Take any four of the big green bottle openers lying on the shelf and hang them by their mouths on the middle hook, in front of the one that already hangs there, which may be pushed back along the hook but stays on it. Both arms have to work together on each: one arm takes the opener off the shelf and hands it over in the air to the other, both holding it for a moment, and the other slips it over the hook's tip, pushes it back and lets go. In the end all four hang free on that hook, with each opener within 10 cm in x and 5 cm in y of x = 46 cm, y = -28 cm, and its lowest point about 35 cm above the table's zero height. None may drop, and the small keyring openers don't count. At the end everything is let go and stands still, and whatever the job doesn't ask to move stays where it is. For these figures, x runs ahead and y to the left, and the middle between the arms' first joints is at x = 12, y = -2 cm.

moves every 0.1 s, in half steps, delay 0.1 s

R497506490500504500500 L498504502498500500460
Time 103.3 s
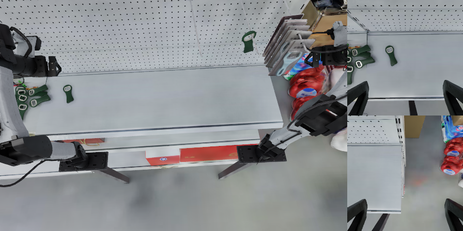C566 R635658375496588547600501507098 L382655363497587549600500506098

R495512480500508502500 L498510502498498500460
R489524455500518504463 L496514504496498500470
R482526435502528504463 L496518504496498500491
R486516441504526502481 L496518504496498500495
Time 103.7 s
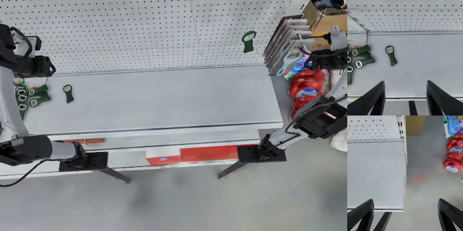C566 R633662371495589545600504503071 L382656363497587548600500506053

R488514441506528500500 L494520504
R490522443504532502500 L494520506496496500500
R488538431502536506500 L492520505494496500500
R487536427502538504500 L490526505494494498500
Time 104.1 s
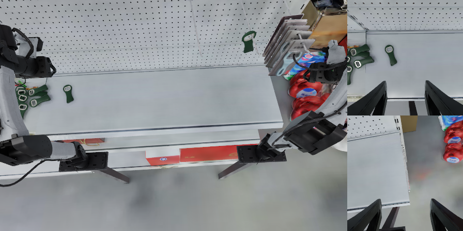C566 R630667360500589545599505489062 L381657364497588547600500506051

R487534425504538504500 L490532507492494498500
R485534427502536504500 L488536507492492498500
R483538427502536506500 L485536509490492497500
R480540429502534506500 L485536509492492498500
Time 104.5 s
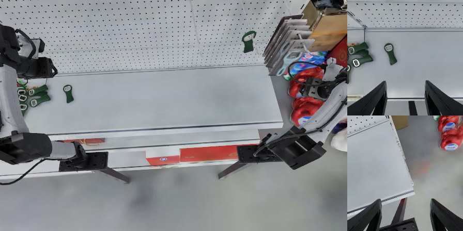C566 R628673348507589545595508471062 L381661365498589545600499507051

R480538433502530506500 L486534507492492498500
R470536442502516504500 L484540507490492497500
R457536447502504504500 L481544509490490497500
R440534466504482502500 L481550511488490497500
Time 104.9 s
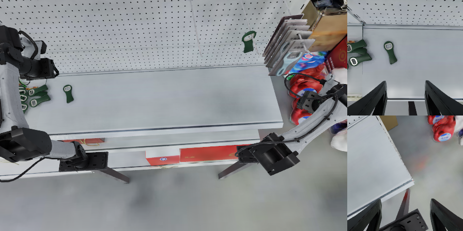C566 R626679336514589544589508455062 L379666366498591542600498509051

R429526484506464500500 L481554511488488497500
R424518499510450499500 L479552511488488499500
R422518505510444499500 L479552511488488499500
R419518507510440497500 L479552511488488497500
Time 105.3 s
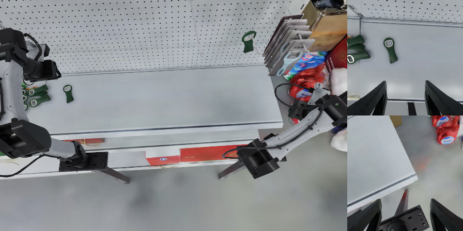C566 R618683333512587547594505467062 L377673368498593536599498512051

R415516507510438495500 L479554511488488497500
R417516507510440495500 L479554509486488497500
R418516505510442495500 L479554509486488497500
R420516503510444497500 L479554509486488497500
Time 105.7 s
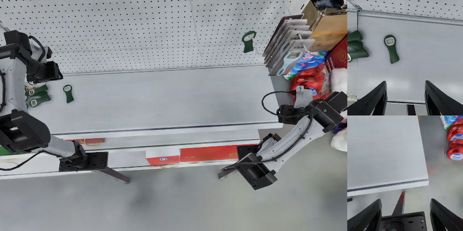C566 R607686334502585553600500496062 L375680370498595531599497516051

R424514501510446497500 L480556507486488497500
R432514504510450495500 L482556505486488497500
R436514504510452495500 L482556505486490499500
R444514505510460493500 L482554505486490499500
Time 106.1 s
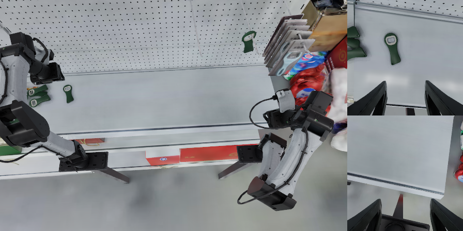C566 R594688334485583554595496531062 L373687373498597526598497520051

R451512507510468493500 L480556505486488497500
R459498513516478497500 L480556503484488497500
R467482518520488503500 L480556501484488497500
R472458524529498516500 L482556501484488497500
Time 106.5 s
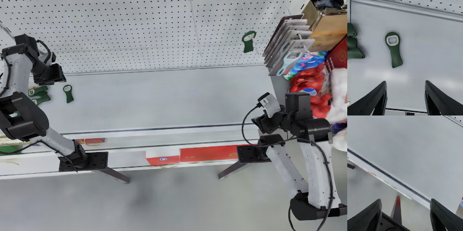C566 R583691332472581551581492559062 L371695375498598521597497523051

R468440524534500526500 L484556501484488497500
R465424522538500534500 L482558501484488497500
R457414519540496539500 L482558499484488497500
R451404517541492543500 L482556499484488497500
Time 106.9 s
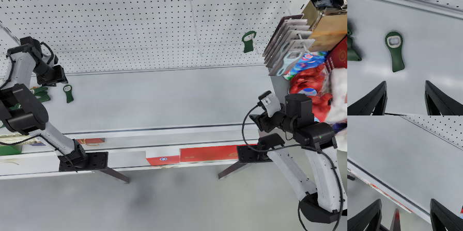C566 R579684335464570561581491559062 L369702377499599515596497527051

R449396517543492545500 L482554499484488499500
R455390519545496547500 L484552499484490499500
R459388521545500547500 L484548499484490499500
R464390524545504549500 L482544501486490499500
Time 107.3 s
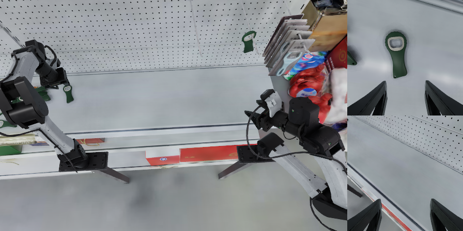C566 R570673335445550566574495566062 L367710378500600509595498530051

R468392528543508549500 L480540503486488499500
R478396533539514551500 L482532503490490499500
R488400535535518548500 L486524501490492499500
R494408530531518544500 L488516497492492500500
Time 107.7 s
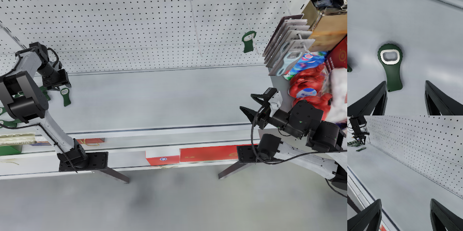C566 R562661335432527568570495571062 L365716380500600504594498533051

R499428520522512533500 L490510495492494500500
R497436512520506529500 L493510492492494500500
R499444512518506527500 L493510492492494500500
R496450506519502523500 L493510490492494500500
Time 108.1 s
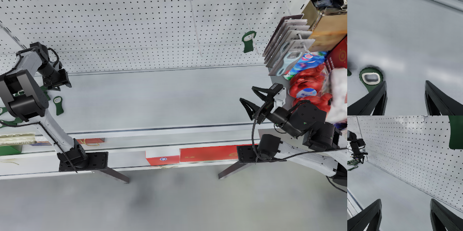C566 R561653338433512573573498568062 L365718381500600504594498534051

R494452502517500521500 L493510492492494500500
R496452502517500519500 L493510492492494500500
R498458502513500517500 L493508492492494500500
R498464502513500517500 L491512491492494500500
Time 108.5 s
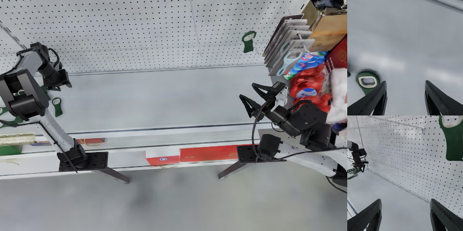C566 R559649339433503574574499568062 L364718381501600503594498534051

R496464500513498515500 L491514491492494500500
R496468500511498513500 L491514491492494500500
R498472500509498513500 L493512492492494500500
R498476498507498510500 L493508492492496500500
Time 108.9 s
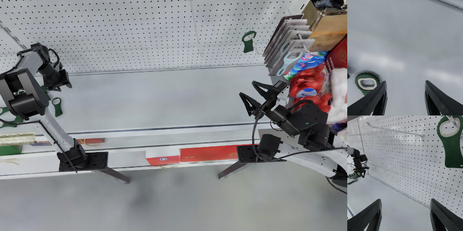C566 R559647339433498574574500567062 L364720381501600502594498535051

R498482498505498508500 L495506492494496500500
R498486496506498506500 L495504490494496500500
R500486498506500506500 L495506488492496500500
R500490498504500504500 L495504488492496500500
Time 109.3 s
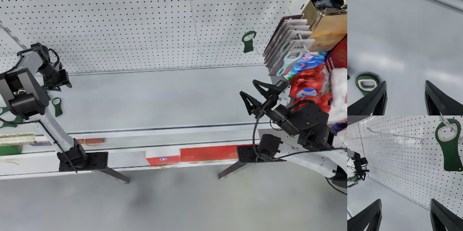C566 R559645340433495574574500567062 L364720382501600502594499535051

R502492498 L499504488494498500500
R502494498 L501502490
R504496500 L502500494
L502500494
